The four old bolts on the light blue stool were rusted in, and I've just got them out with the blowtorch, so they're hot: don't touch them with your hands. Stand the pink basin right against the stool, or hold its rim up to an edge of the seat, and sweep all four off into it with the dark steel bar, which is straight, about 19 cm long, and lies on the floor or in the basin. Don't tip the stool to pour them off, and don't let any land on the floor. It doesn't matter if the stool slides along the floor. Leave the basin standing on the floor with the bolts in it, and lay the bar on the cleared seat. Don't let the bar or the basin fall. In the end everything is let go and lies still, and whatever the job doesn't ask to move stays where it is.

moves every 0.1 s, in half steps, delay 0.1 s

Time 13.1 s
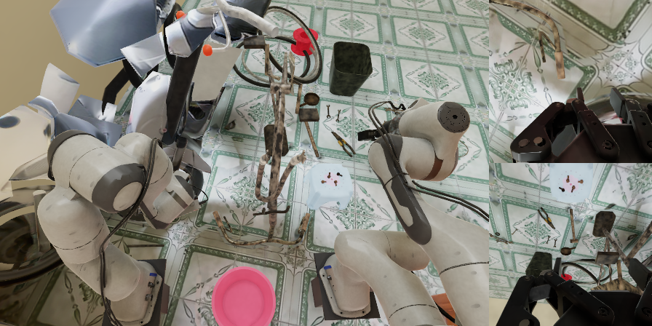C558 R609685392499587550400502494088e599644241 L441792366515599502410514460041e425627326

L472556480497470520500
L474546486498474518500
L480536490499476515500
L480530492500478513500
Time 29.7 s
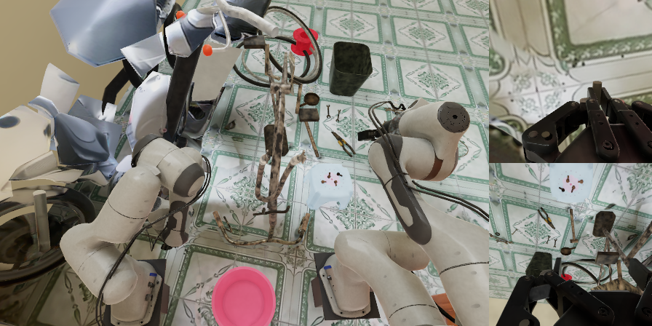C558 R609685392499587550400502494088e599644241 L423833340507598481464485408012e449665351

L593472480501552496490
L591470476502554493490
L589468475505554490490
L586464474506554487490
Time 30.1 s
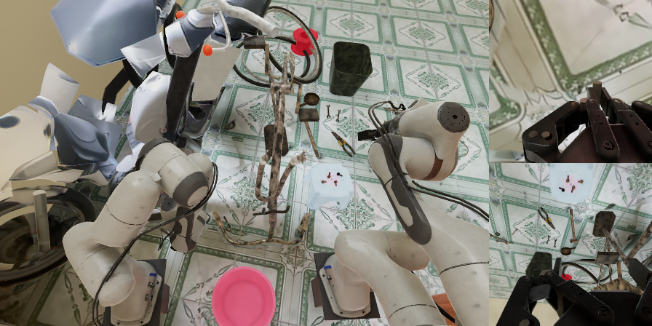C558 R609685392499587550400502494088e599644241 L439829336505598479439487422012e455660342

R495500493499498498500 L581460471507556485490
R491500486497494499500 L576456469507556485490
R481498471494488496500 L573452467508556482490
R473498454492482494500 L571450466510556480490
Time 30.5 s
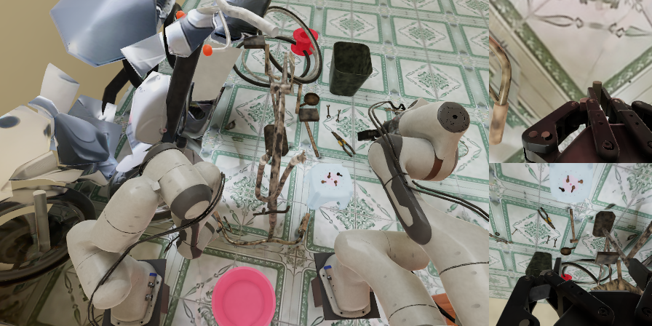C558 R609685392499587550400503493088e599644240 L450825333506598481422493438012e458655334

R462496435488476491500 L571448466508556476490
R455492422488470490500 L570446464508554474490
R449490412486466486494 L574444463506552470490
R446490409486464486494 L575442460505550466490
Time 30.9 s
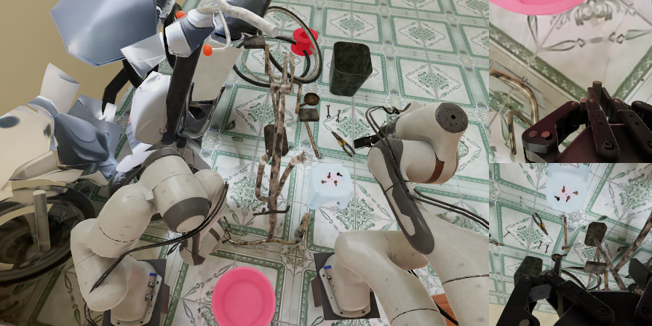C558 R603686385496590544402505482087e602648237 L460819329509598483408502462012e459649325

R444492408486462484493 L576440458502550465490
R444494408486460484500 L578438457502550465490
R442496410485458482495 L578436457500550464490
R442498410485458482500 L578434457500552464490
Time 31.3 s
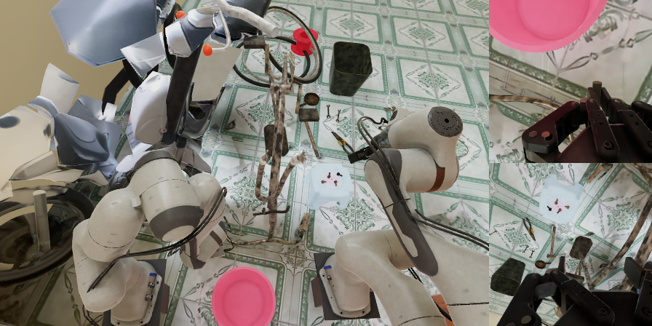C558 R594686371496593536408511462078e608656232 L472811324519597482402517489012e455641318

R441500411484458480494 L576430458498552465490
R437502412486456479500 L576428458498552465490
R435504413487456481493 L574424457497552463490
R434506415487456481500 L572420457497552463490
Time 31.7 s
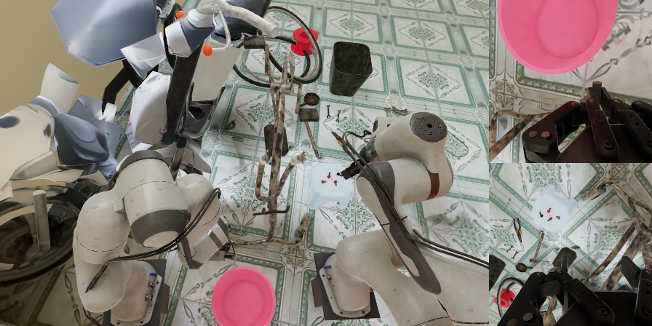C558 R586687361499596529417516446071e614660231 L481803320526594477405528510012e450635314

R434508415486454479495 L568416459497552463490
R434510417488454479500 L564414460498552465490
R433512420487454477495 L561410461498552465490
R431514420489454476500 L557406463498552465490
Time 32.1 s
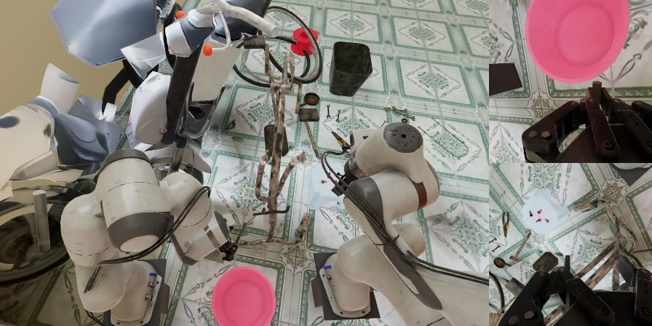C558 R576690349505597523436521426065e623663232 L491792317533589470417543536012e442628310

R432516422489452474494 L552404467500552464490
R431518425491452474500 L546402469499552462490
R430520429490452472493 L539398473499550462490
R426522431489452470500 L535396479499550462490
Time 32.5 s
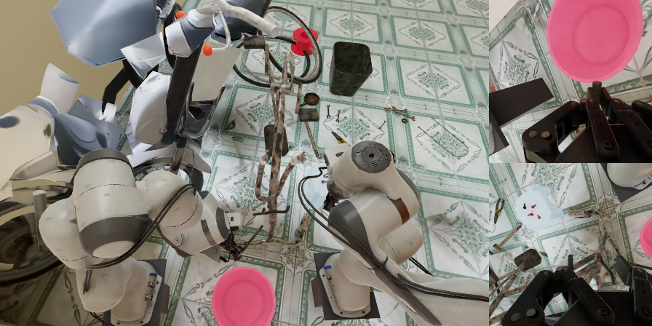C558 R566694339512597523457526413058e630662235 L499779313537585463436552556012e432623306

R425524433489452470495 L529394485500548460490
R424526436489452468500 L526392489500548460490
R423528438490452467495 L519392489500548460490
R420530442492452467500 L516390490500548460490
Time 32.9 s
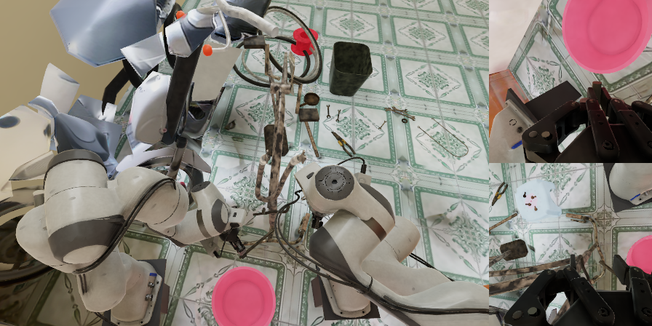C558 R556699330520595525483529406052e633657240 L503766313541580456459559570012e422619302

R417532445494452466500 L513390493500546458490
R416532454496454470500 L511394494500542458490
R430524465496466478500 L506418492499532467490
R439522471496470482500 L504428492496530472490
